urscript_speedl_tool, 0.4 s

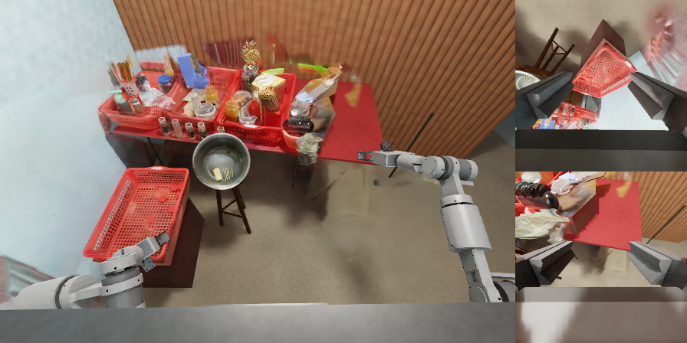R 428 728 649, -2 67 74, 100 0 3, 74. L -359 740 276, -30 87 40, -80 0 -60, 74. Base. Camera 946, -2 79 61, 100 2 0

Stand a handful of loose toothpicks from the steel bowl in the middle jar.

speedl(in_tool([0.000, 0.000, 0.000, 0.00, 0.00, 0.00]), a=5) # right
rq_move(0) # right
speedl(in_tool([0.000, 0.000, 0.000, 0.00, 0.00, 0.00]), a=5) # left
rq_move(0) # left
set_base([0.044, 0.017, -0.097])
